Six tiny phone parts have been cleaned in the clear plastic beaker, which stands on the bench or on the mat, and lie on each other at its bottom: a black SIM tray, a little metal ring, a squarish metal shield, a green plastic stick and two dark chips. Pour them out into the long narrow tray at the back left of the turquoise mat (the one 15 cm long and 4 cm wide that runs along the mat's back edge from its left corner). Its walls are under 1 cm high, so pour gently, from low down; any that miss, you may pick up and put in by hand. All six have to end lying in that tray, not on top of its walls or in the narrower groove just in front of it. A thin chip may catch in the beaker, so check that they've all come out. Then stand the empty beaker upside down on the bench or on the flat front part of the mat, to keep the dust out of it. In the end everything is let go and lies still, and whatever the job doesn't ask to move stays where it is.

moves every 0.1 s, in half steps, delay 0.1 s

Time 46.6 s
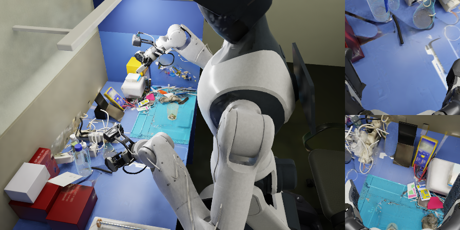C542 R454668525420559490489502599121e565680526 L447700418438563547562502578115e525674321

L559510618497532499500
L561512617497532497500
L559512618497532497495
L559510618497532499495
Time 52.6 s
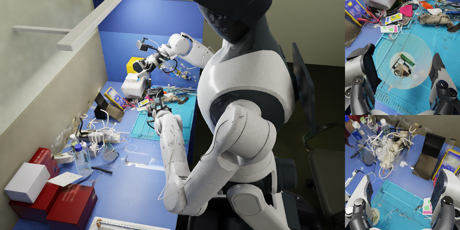C542 R455671515417544466468512594085e576679525 L481703492477536590597500525069e508681357

R508530458472474517500 L443472409532478503490
R508528458469474516500 L443474409532478503490
R506526458463476507500 L443474411530478503490
R504526459456478501500 L443472411530478503490
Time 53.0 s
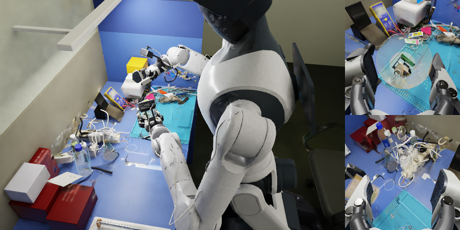C542 R457677504423521440444525579085e578683519 L468695472461510591591495540069e517681339

R505522461446480489500 L451476421528482502490
R505524461439480477500 L455482430523484501490
R505528463438482463500 L468490449517488501490
R504530465437484452500 L479496467511492501490
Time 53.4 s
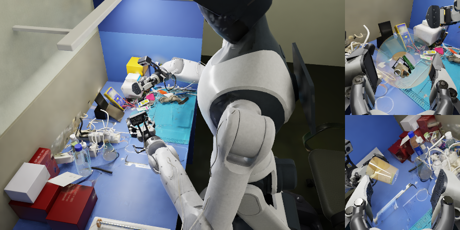C542 R458681494435499424437558553085e575683520 L458689458449491586586488549069e522680332

R506530465444488446500 L489500485
R503530463451492442500 L494502494
R505528463453494441500 L497502497
R507532462454494439500 L497502497
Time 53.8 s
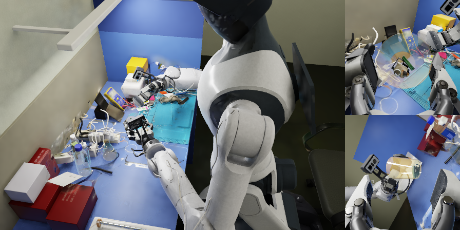C542 R459686485440491420463591517085e573683520 L456688455447488584585486551069e524680331

R509534462455494436500
R509532462455494436500
R509532462455496436500
R509534460455496436500
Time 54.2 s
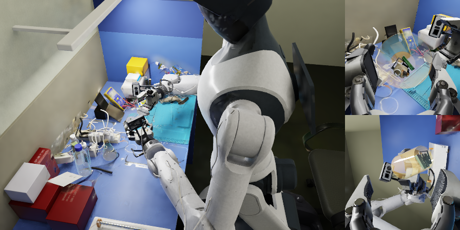C542 R460690477441490420500599488085e575684518 L456688455447488584585486551069e524680331

R508532464461496443500
R508530470467496447500
R507524483478496463500
R507522489486498475500
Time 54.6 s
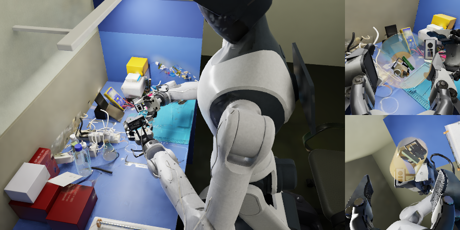C542 R461695468440490420540582459085e576687513 L456688455447488584585486551069e524680331

R504520499493500485500
R503518503499502490500
R502514508502502493500
R504512507502500493500
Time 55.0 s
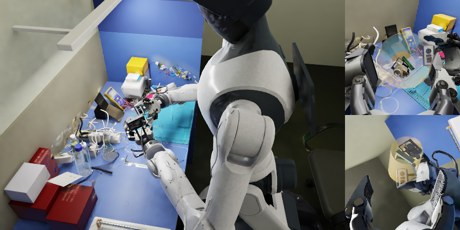C542 R461696467440489421545577455085e576687512 L456688454447488584585486551069e524680331

R504514507502500493500
R502514508502500493500
R502510506
R503506503
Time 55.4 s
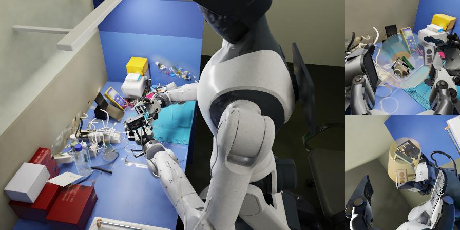C542 R462697467440491421546577456085e577687512 L456688454447488584585486551069e524680331

R503504501
hold
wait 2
R496500495
R493500492
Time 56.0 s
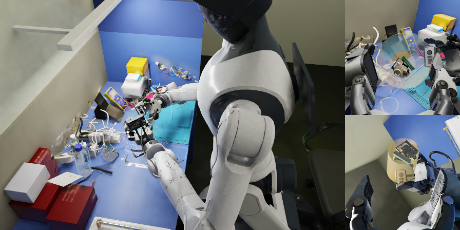C542 R462697467440492421547576456085e577687512 L456688454447488584585486551069e524680331

R484498482500500500492
R478496475501500502492
R474494468499500503491
R469494466500500500495
